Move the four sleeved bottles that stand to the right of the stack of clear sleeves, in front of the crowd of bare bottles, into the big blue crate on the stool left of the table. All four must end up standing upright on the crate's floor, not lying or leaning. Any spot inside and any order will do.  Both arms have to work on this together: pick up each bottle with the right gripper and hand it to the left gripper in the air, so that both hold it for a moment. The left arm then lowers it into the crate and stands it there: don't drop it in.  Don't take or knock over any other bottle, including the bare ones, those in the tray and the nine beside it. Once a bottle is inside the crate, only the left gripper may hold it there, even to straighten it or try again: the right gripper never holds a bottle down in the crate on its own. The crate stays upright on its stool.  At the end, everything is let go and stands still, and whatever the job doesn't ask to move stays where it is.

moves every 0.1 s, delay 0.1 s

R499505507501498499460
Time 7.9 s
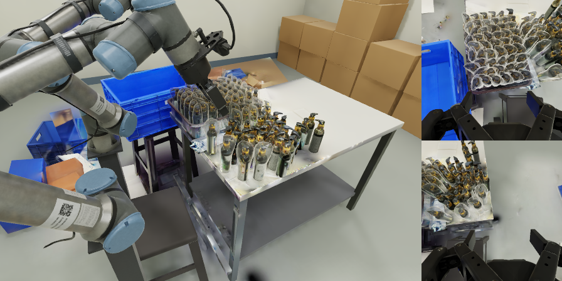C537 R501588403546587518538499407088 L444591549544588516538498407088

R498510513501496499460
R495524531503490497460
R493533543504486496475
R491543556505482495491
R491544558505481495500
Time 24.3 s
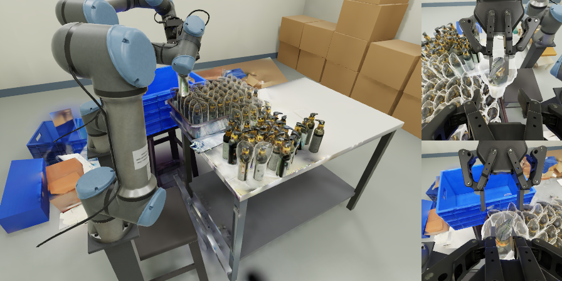C537 R461605539475569568594500534023 L458605549524571433406500466064

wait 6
L502504495
L504510490
L508521480
L510528473
L510528473
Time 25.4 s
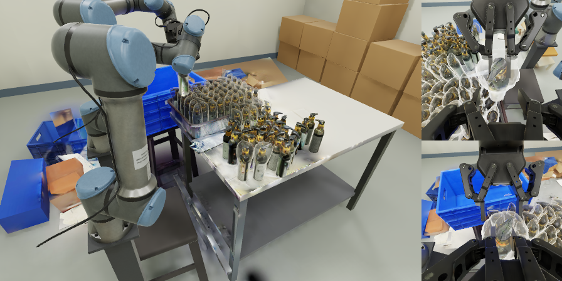C537 R461605539475569568594500534023 L459610544524570433406500466064

L508522479
L506516485
L505513487
L503508492500500500460
L502504497500500500460
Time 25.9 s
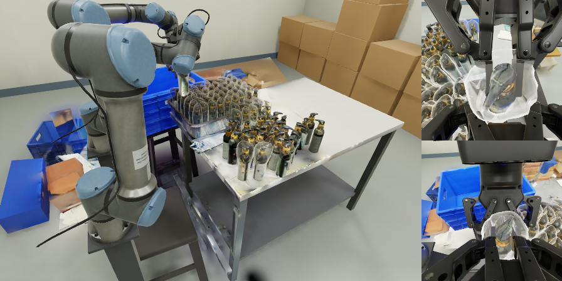C537 R461605539475569568594500534023 L462619535524570433406500466063

L500500500500500500460
L500500500500500500460
L500500500501500500460
L501500500501500500460
R499500500500500500514 L501500500500500500460
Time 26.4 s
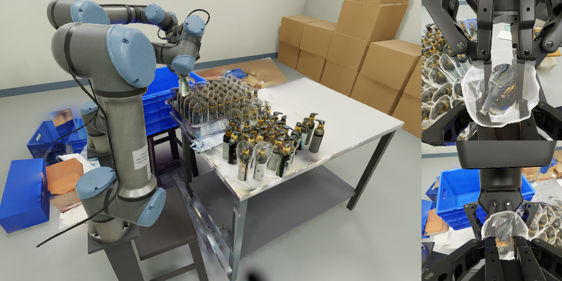C537 R461605539475569569594500534023 L462619535524571433406500466040

R499500500500500500512
R501495495500500500512
R505490489500500500505
R513485473500502500508 L498500509
R519482462500503500508 L495500517500498500490
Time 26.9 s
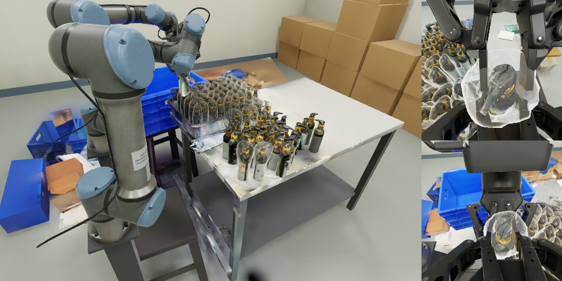C537 R462602537475568569594500534036 L463620535524570433406500466040

R528496447500508500507 L488500540501495500490
R534510442500512500500 L483500555501492500490
R539522437499515500500 L478500571500491500490
R540521438499515500500 L477500573500491500490
R539522437499515500500 L476500576500491500490
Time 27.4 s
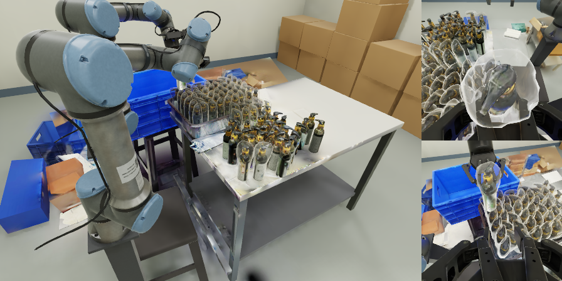C537 R475602513486568572598500520043 L456619556530571436410500457040

R539522437500515500500 L476500576500490500490
R539522437500515500500 L476501576500490500490
R539521437500514500500 L477501576500490500490
R538521437499514500500 L477506575500490500490
R538521437499514500500 L477511575500489500490
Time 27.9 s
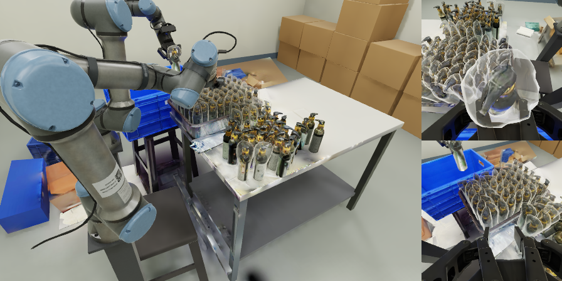C537 R492611484502568573600500497043 L446620591540571442417500444040

R538522438499515500500 L479527568500489500490
R539522437500515500500 L480539564500490500490
R538522437500515500500 L485557548499494500490
R538522436500515500500 L488566537
R536529439499514500500 L494572518
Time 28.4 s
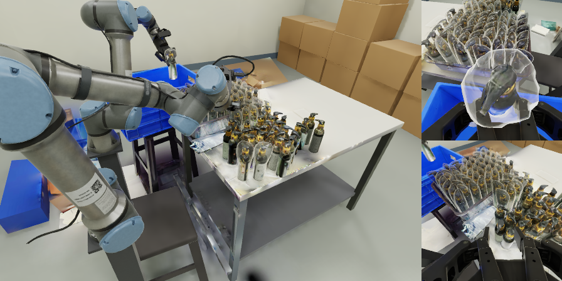C537 R509620456519568571597500474043 L438636619548570448426500433040

R534535440499513500500 L496571510
R528543448499508500500 L499554502
R522547454500504500500 L499537501
R514539470 L499516499
R508529480 L499508500
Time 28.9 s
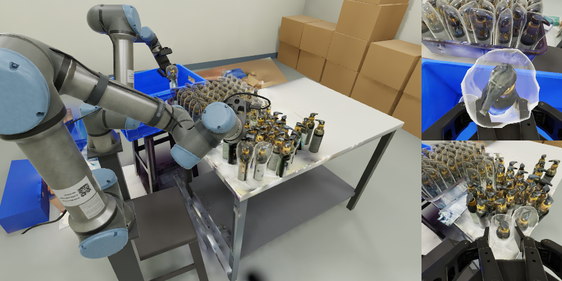C537 R522636432529568568592500461043 L437660623548570447426500433040

R503514492 L500501500
R501508496
R500503499
R500503499
R500503499
R500502499
R500503499
R500502499
R500502499
R500502499
R500502499
R500502499
R500502499
R502506503 L500508500
R504511508 L500515500
